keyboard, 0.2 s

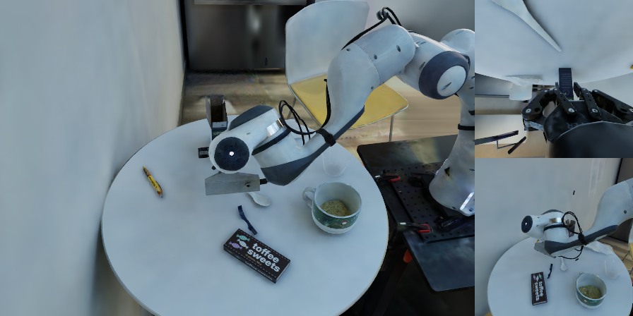R -30 838 897, -7 67 74, -99 1 -10, 42. Camera 922, 1 69 72, 100 -1 0

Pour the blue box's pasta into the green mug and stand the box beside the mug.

-
